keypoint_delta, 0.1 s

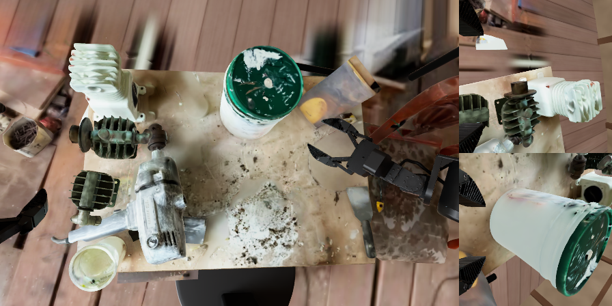R 320 722 179, -62 55 57, 44 -36 82, 64. L -337 604 37, 13 74 65, 98 0 -20, 105. Camera 859, 11 98 17, 99 -12 0

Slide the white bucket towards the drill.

R482520521503501496488498491 L500500500
